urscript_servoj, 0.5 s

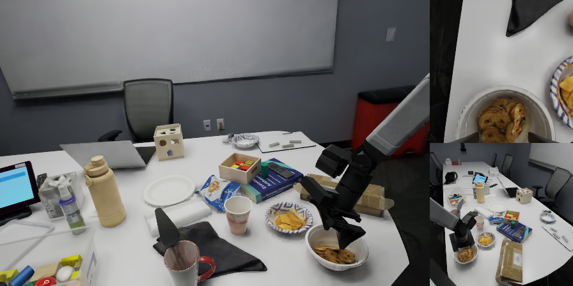R joints 9 105 45 -14 -23 -52, 294 81 87, 19 42 -89, 90 -43 -2, 68. Camera 17 596 620, 77 -48 -41, -56 -82 -10
servoj([0.1561, 1.8374, 0.7821, -0.2418, -0.3997, -0.9096])
rq_move(21)

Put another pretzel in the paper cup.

servoj([0.1310, 1.9219, 0.7440, -0.1955, -0.5353, -1.2024])
rq_move(23)
